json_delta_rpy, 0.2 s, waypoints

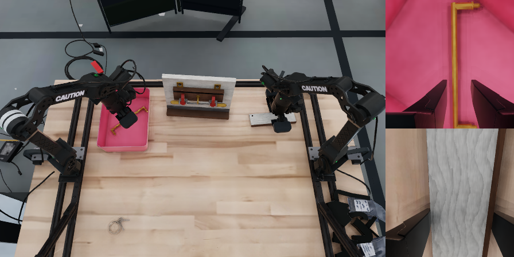R 209 -303 13, 0 0 -100, -100 -9 0, 53. L 207 278 58, 10 -14 -99, -77 -63 1, 21. Camera -305 10 1041, 41 0 -91, 0 -100 -1

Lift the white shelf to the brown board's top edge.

{"right": {"position": {"x": 0.6, "y": 0.6, "z": 11.3}, "rotation": {"roll": 0.1, "pitch": -0.1, "yaw": 0.9}, "grip": 0.15}, "left": {"position": {"x": 0.2, "y": 0.0, "z": 0.2}, "rotation": {"roll": 0.0, "pitch": -0.1, "yaw": 0.0}, "grip": 0.25}}
